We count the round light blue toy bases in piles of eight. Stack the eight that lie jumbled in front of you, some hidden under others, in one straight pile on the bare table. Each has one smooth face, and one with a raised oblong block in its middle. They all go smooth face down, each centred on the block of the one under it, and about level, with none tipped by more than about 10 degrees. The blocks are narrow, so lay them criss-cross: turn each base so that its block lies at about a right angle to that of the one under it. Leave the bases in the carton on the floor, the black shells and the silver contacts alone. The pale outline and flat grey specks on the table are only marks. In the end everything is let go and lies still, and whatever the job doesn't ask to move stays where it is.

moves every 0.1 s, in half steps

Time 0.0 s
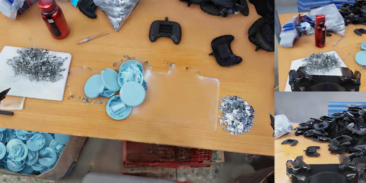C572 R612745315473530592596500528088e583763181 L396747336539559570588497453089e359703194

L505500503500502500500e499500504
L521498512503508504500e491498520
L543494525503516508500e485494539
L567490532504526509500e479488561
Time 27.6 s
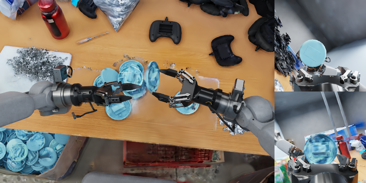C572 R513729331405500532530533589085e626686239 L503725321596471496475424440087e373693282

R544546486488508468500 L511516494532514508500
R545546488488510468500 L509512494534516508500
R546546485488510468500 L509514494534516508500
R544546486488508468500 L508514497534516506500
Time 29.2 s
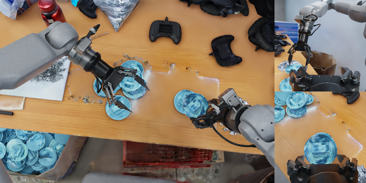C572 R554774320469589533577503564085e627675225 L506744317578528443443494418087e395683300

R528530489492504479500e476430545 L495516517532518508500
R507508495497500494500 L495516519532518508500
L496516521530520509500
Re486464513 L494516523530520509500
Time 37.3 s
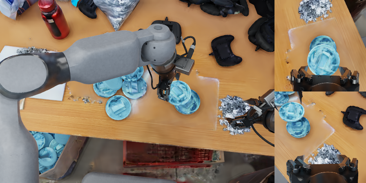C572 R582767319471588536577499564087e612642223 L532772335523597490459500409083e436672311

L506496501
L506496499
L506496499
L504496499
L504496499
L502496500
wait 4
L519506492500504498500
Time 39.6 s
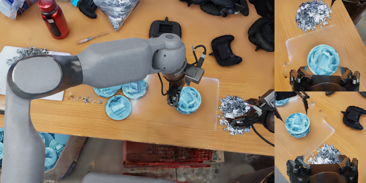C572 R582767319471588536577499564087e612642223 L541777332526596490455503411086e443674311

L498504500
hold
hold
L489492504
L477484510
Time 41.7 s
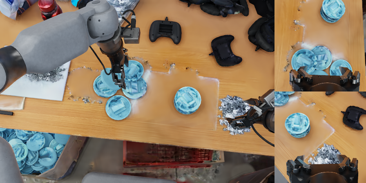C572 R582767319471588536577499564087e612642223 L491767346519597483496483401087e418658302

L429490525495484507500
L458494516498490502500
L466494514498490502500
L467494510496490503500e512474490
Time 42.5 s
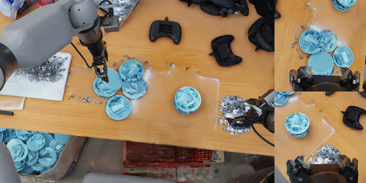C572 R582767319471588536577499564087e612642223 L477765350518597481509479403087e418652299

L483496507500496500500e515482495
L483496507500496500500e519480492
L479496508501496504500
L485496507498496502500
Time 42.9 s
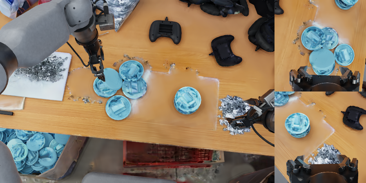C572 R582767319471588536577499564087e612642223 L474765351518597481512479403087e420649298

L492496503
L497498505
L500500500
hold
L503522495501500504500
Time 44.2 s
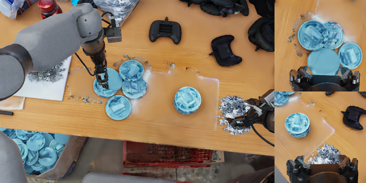C572 R582767319471588536577499564087e612642223 L476779348513597481513479403087e426654302

L502504498
L502500500500500500494
L502498502500500500494
L502498502500500500488
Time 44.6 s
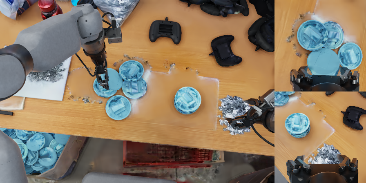C572 R582767319471588536577499564087e612642223 L476780348513597481513479403084e426654303

L500498502500500500488
L500500500500500500488
L500500500500500500494
L500500500500500500494
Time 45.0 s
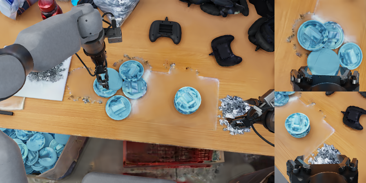C572 R582767319471588536577499564087e612642223 L476780348513597481513479403084e426654303

R487494505514492499500 L504482501500500500494
R475488507528482497500 L509466502500498500504
R465488500530480497500 L515458503497496494500
R466488502531480494500 L518460499492492487500
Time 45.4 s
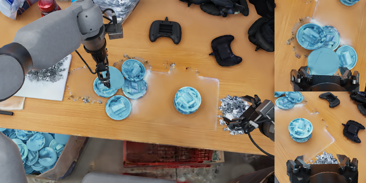C572 R578764321469581550569483571087e614643217 L478774347515596478515476404084e426652301

R466488502531480494500 L518466497489488484500e493492493
R465488500530480497500 L520466496489488482500e493494495
R468486502530480497500 L519474492487486482500
R468488504530480495500 L524478487484484479500
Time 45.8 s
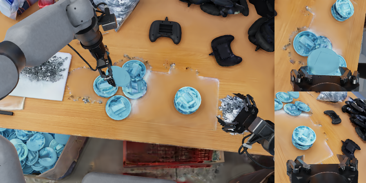C572 R571761322463569563556463574087e615646213 L483767345531590471519464409084e423653301

R468488504530480495500 L526482485482484477500
R468488504530480497500 L530482484481482475500
R470488503530480497500 L530484484481482475500
R470488503530480495500 L527484483482484477500e484512501
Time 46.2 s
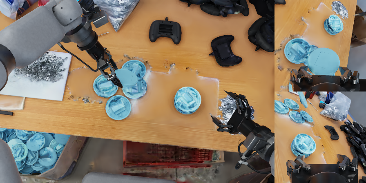C572 R565758324455555571542443571087e618651212 L490763342551578464522448418084e416658302

R470486505530482495500 L527482483482484477500e490510502
R470486505530482497500 L523486483482484479500
R470488505530480497500 L523486482482484477500
R475490507530480495500 L527484481481484475500
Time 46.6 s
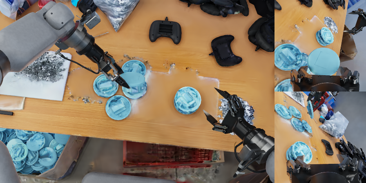C572 R558755325445540574529426561087e623660211 L496759339567563461521433428084e412661302

R475488507530482495500 L529482480481482475500
R475486507530482495500 L529484480481484475500e480520500
R475486507531480494500 L529482480481484475500e484520501
R476484511531480494500 L525486479480484477500
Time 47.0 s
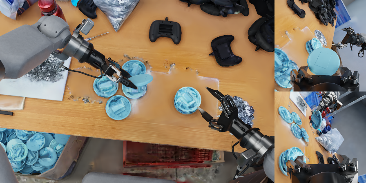C572 R552752326436526572517413546087e626673210 L503754335582544463516421441084e407666302

R476486511532482496500 L525486479480484477500
R476484511532482496500 L529484480482484477500
R476484511530480495500 L529482480481484475500
R478480512531480494500 L529482478479484475500
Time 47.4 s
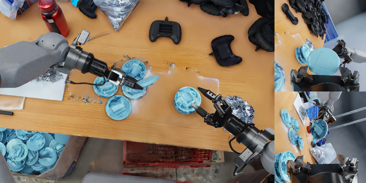C572 R546750326426514566508405529087e629687208 L508751333591526469509412452084e402671301

R478480514534482496500 L529486478480484477500
R478482514534482496500 L529482478481484475500
R490486512518492499500 L516490487489492486500
R494486511516494499500 L514494487490492488500
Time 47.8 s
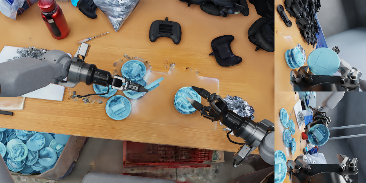C572 R541747328419503558503400509087e628706207 L513748329597507477499406465084e398678301

R485486505522488496500 L519484492489488484500
R487488508520488496500 L516492485487490486500
R496490509512494498500 L508494490493496493500
R498490509510496500500 L507494493495496493500
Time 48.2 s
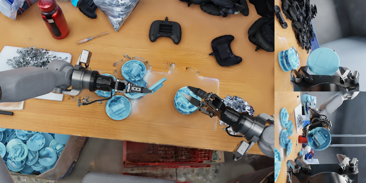C572 R538746329415498552500400497087e626715209 L516746328598498482493405471084e396682301

R492490503512494498500 L509492496494494491500
R493490505512494498500e499510516 L511494492492494491500
R493490505512492498500e500508520 L511490494492494491500e487524494
R491496504512492498500 L509492492492494491500e487526494
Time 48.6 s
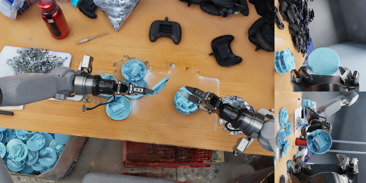C572 R536744329412496547499401489087e626719212 L518744327599491487488404475084e395685301

R492494503508496501500 L505494495495494493500
L504498497
Re503490506
Re503490506
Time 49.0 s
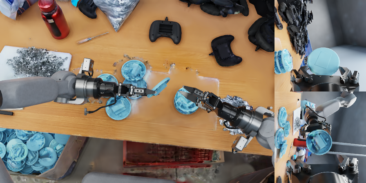C572 R536744329411494546499401486087e625720213 L519744326599489488487404477084e394687300

hold
hold
hold
R479500510500498498500
R459500518497496496500
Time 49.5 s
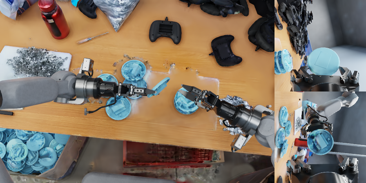C572 R535744330411496546498401487087e625721214 L519744326599489489487404476084e394687300

R448496518
R450494513498496498500
R457496508e499502529
R466496504e503494526
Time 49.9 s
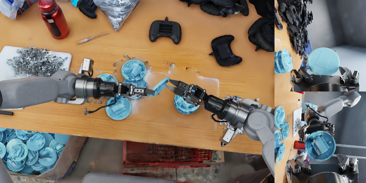C572 R524744334410498544497401489087e623726219 L519744326599489489487404476084e394687300

R473502499
R475500498
R483498497
R491498498
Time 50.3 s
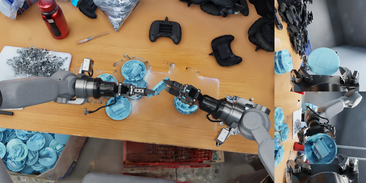C572 R521744334410498544497401489087e623726221 L519744326599489489487404476084e394687300

R498500498500498500494
R498500498500498500494
R498502500500498500488
R498500500500500500488
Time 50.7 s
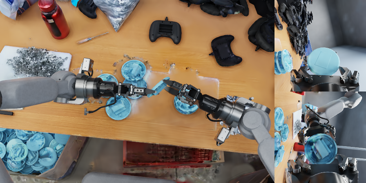C572 R521744334410498543497401489084e623726221 L519744326599489489487404476084e394687300

R498500498500500500488e503492504
R498500498500500500494
R500500498500498500494
R500500498500498500494 L500500498500502500514
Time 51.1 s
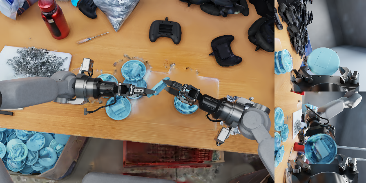C572 R521744334410498543497401489083e623726221 L519744326599489489487404477084e394687300

R500500500500500500504 L500500500500500500505
hold
hold
hold
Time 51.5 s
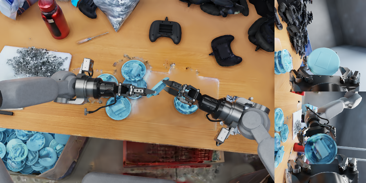C572 R521744334410498543497401489083e623725221 L519744326599489489487404476087e394687300

hold
L484502499
L467506500
R509504494496502499500 L460510503501498504500
R518506489491502498500 L461514507504496509500e467492478
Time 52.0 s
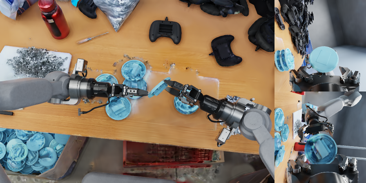C572 R522744334410498543497401490083e624724221 L514745326599490489488404476087e391687298

R522512488484504493500e518446487 L465514510507494515500e464482472
R523514492478508490500e520438486 L470512514507492517500
R526514495471508487500 L476510513508490523500
R524516496469508487500 L480516514509488527500
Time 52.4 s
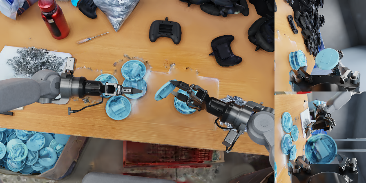C572 R527747332413512547490401507083e627713218 L508749329600505495503404471087e385682293

R526516497469508485500 L486512513509488529500
R526516497467510486500 L488514512510488531500
R527514501469510485500 L488510512511488528500
R526516499469508485500 L488512512511488528500
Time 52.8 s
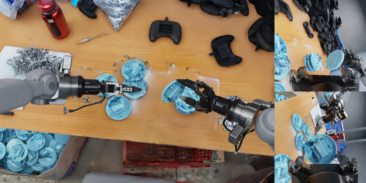C572 R534752332420536548481409536083e629706216 L505754333595530507530411465087e381671286

R529514501467510486500 L488514512510488531500
R529512503469510485500 L490512512510488531500
R527510503469510485500 L490512512511488528500
R527510505469510487500 L492514510511490528500
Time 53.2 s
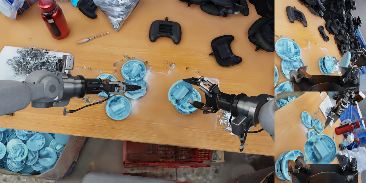C572 R540756332427554543476422557084e629705217 L502758336586547518551422463087e381664283

R527508505469510487500 L492516510510490531500
R530510507469510485500 L492514512510488531500
R530510507469510487500 L492514512512488530500e518474501
R530510509469512487500 L492516510512490530500e521478506
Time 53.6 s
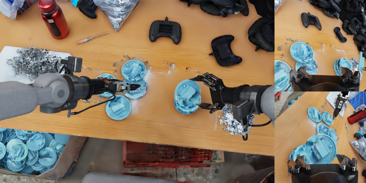C572 R547759332438572531474444578084e627710226 L499763341568566532573442464087e386656283

R530512507467512486500e485532554 L496512509509490529500
R527512505467510488500e484528558 L494514511510490531500
R530510509469510487500 L494514511512490530500
R534514508469512485500 L494514511512490530500e539492525
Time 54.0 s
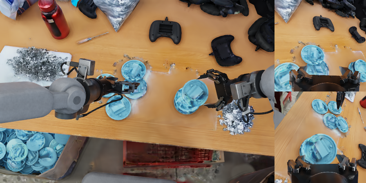C572 R554763332449584516476468592084e624714237 L496767344548577543587463468087e395650286

R525514505472510489500 L496514509509490529500e534504528
R523510506476508490500 L501512506508492521500
R519510505478508492500e497460537 L501510504505494517500
R511504504489504496500e502458520 L500508500502498510500
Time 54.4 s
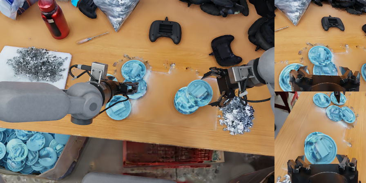C572 R557765333454589504480486597084e622711246 L495769346533581549594479472087e402650291

R513504504491502496500 L503504504503498508500e497526515
R514506501487504494500 L495506507504496511500e495532519
R513508502487504494500 L503506504504496509500
R514508501486504492500 L501506506504496511500
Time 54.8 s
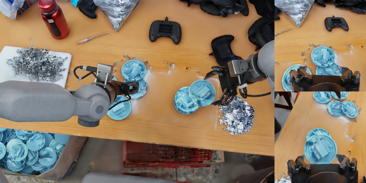C572 R560766333458591497482495598084e622705250 L494771347525582552596487475087e403653294

R514506501486504492500 L499508504505496513500e518518521
R509502502493502495500 L501504504503498508500e503522514
R504500501 L508502499
hold
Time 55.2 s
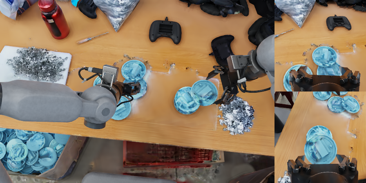C572 R562767333460592494483500599084e621700253 L494771347520582554597492476087e406655297

hold
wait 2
R477506494 L508518513498496500500
R453512490 L517536525496494499500
R445516486 L522544529494494499500e518554533
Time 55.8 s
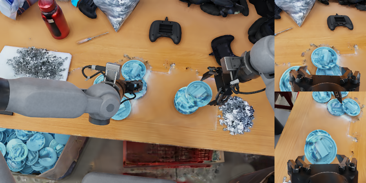C572 R556768332460591494484500599084e621700254 L496776351519583553597492478087e408659299

R451516487e496484511 L520542529494492501500e512562532
R470516491e498478509 L518534521496494501500
R485516495 L515526517
R493516497 L509520515e498536513
